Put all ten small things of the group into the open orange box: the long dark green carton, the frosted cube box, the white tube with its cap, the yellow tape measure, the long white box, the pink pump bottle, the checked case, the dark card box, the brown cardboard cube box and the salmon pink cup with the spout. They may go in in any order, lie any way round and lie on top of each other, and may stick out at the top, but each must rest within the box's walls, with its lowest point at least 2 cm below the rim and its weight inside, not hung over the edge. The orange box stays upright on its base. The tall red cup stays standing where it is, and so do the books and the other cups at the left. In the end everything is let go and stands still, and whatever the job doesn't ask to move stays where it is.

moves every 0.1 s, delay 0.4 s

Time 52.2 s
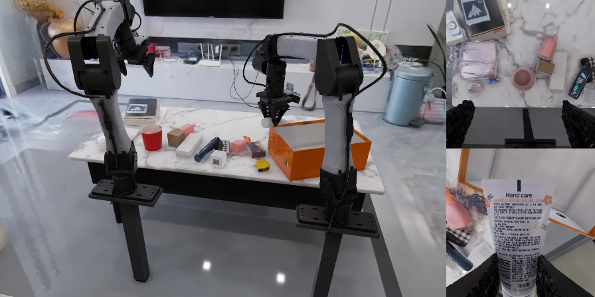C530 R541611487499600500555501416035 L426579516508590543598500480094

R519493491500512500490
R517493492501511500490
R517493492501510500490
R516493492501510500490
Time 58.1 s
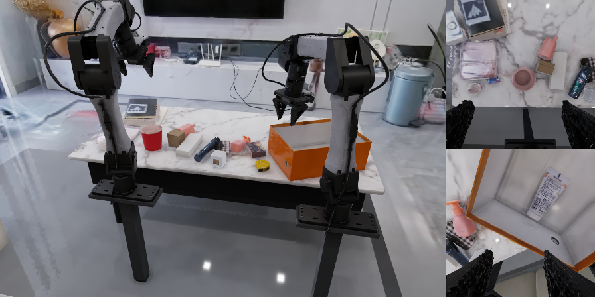C530 R549612493487599504571512431054 L426579516508590543598500480094

R472494495513470509500
R471493498514470509515
R471493499516470509515
R471493499517470509508
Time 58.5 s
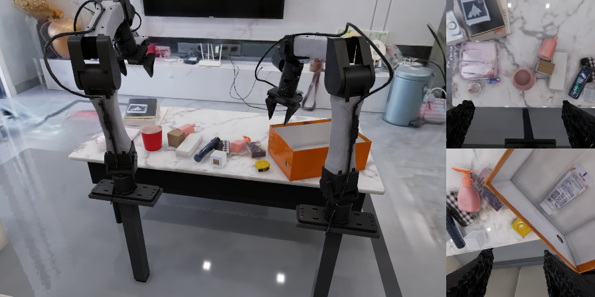C530 R542612490481598505586519452054 L426579516508590543598500480094

R471493499517470509500
R470493500518470509500
R470493500518470509500
R471494500519470509500
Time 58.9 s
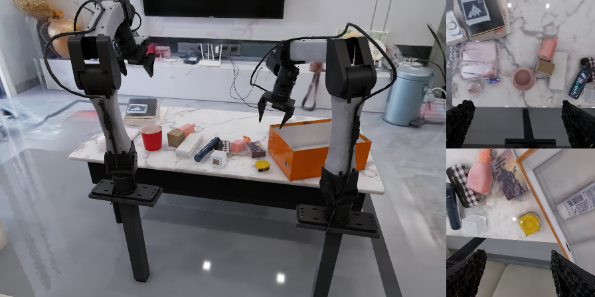C530 R535614489475597507594526477069 L426579516508590542598500480094

R471493501519470509500
R471493501520471509500
R469493501521471509500
R469494501522471509500
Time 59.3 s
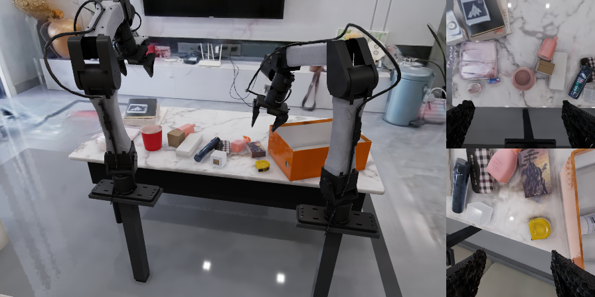C530 R529617488469595510595531505069 L426579516508590542598500480094

R469493502522471509500
R468492503523471509500
R468491503523471510500
R467491502524471510500
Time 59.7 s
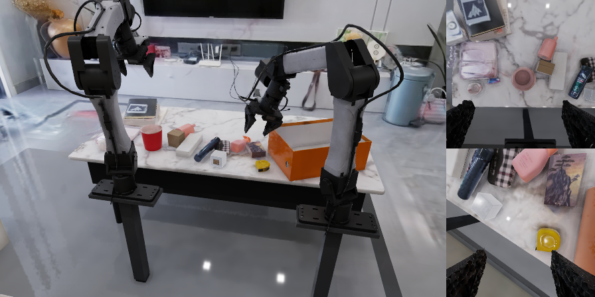C530 R523621487463592512590531532069 L426579516508590542598500480094

R466491503524472510500
R465491503525472509500
R464491504526472509500
R465495504526473509500
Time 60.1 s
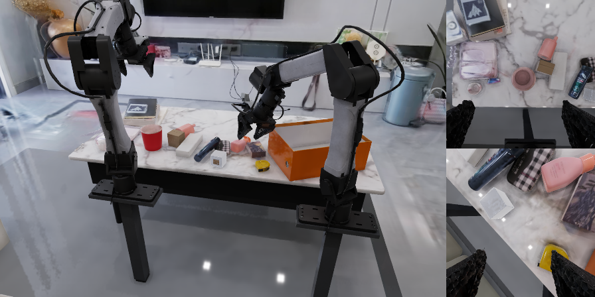C530 R516625486458589515578528556069 L426579516508590542598500480094

R467497505524475509500
R472495506520480508500
R475495507517483508500
R478498506514486507500
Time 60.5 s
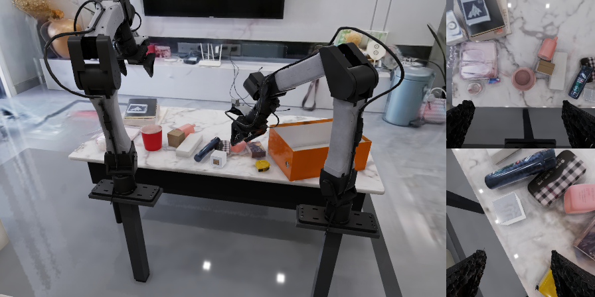C530 R509629485451585519562518577069 L426579516508590542598500480094

R481501503511488506500
R482501502509489505500
R482499502509490505500
R482499502508490505500
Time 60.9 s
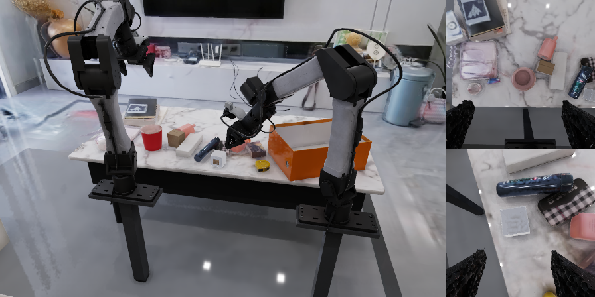C530 R504630487446581524550508586069 L426579516508590542598500480094

R484500501508490505500
R485499501507491505500
R487497500506492505500
R488494499505493505500
